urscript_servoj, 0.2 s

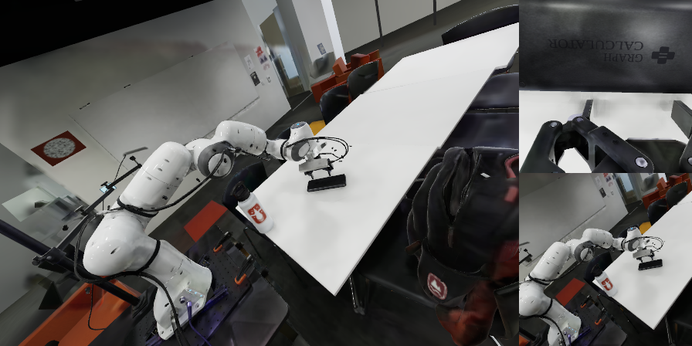R joints -8 70 9 -65 -7 141 -32, 763 -7 8, 9 7 -99, -52 86 2, 83. Camera 198 -602 615, 36 82 -44, 68 -56 -48
servoj([-0.1399, 1.2302, 0.1570, -1.1411, -0.1193, 2.4568, -0.5600])
rq_move(1)

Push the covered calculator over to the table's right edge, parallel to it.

servoj([-0.1593, 1.1690, 0.1565, -1.2664, -0.1362, 2.5254, -0.5777])
rq_move(0)
